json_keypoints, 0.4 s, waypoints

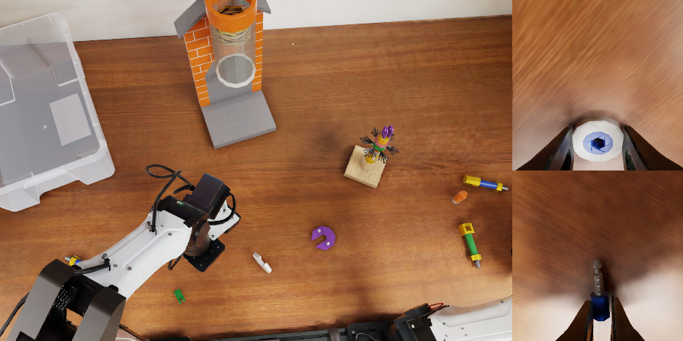R 118 -541 14, 11 7 -99, 49 -87 0, 11. L 199 128 13, 0 0 -100, -72 -70 0, 31. Camera 23 29 893, 37 -3 -93, -8 -100 0
{"right": {"points": [104.5, -548.5, 133.0, 110.5, -527.2, 14.0, 125.5, -554.1, 14.0]}, "left": {"points": [199.5, 128.5, 132.9, 181.0, 110.1, 13.0, 217.8, 145.8, 12.8]}}

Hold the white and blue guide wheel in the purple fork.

{"right": {"points": [125.7, -541.2, 169.9, 145.3, -532.7, 51.4, 156.2, -549.3, 53.7]}, "left": {"points": [219.7, 108.7, 173.7, 210.6, 78.2, 55.4, 245.5, 111.8, 54.0]}}
